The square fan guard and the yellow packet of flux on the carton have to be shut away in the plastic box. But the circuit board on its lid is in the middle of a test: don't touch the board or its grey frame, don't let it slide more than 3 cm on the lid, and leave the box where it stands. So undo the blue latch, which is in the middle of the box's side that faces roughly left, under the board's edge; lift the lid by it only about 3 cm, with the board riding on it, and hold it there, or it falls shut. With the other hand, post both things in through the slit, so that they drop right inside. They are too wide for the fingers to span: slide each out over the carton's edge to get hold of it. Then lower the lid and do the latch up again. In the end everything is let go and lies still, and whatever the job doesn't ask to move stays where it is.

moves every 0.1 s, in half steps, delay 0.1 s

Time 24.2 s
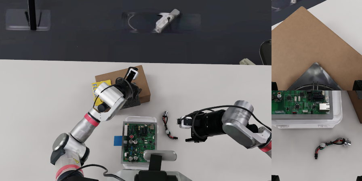C569 R547747303450586506506497600088e623698253 L488778364532579553585500448087e429735280

L499492498
L499492498
L497492499
L497492499
L499492498
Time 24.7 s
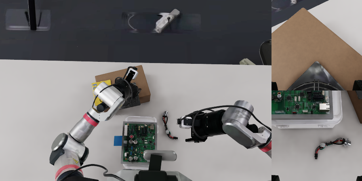C569 R547747303450586506506497600088e623698253 L487776364532579553585500448087e428735280

L499492498
L499492498
L497494499
hold
hold
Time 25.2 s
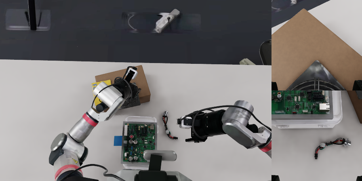C569 R547747303450586506506497600088e623698253 L487775364532579553585500448087e427735280

hold
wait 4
L483486497499502488460
L467472494497504478460
L462476497496500481460
L473484496496500483477
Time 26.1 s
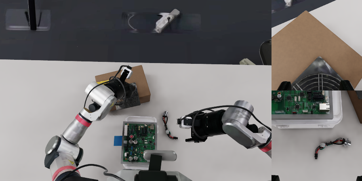C569 R547747303450586506506497600088e623698253 L483771363541576551584490447048e422734278

L478486496497502485490
L476488497498500487500
L475492495498500487500
L475492495497500488500
L472492495497500488500
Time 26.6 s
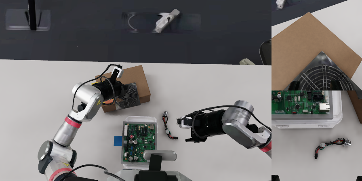C569 R547747303450586506506497600088e623698253 L477768361551571548581478446032e416734274

L475492495497500488500
L473496496497498488500
L472496495495498486500
L471498493495498486500
L474498494497498488500
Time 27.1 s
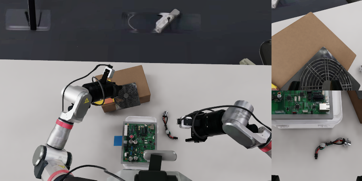C569 R547747303450586506506497600088e623698253 L470766359560566545578466447032e412734270

L474500494497498488500
L472500495497496488500
L469500494494496487500
L474500494495498489500
L474502494495498489500
